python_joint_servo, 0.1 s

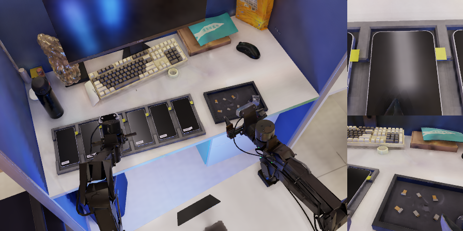R joints 7 2 2 -12 10 -1, 243 -295 124, 97 -3 -25, -1 -100 6, 88. L joints -20 106 56 8 -9 -5, 438 143 30, 69 -15 -71, -23 -97 -1, 0. Camera -226 225 1209, 45 -24 -86, -48 -88 -1
right.servo_j([0.115, 0.041, 0.030, -0.203, 0.172, -0.015])
right.gripper.move(0.088)
left.servo_j([-0.351, 1.855, 0.974, 0.132, -0.161, -0.082])
left.gripper.move(0.000)

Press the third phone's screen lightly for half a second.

left.servo_j([-0.370, 1.865, 0.985, 0.148, -0.192, -0.104])
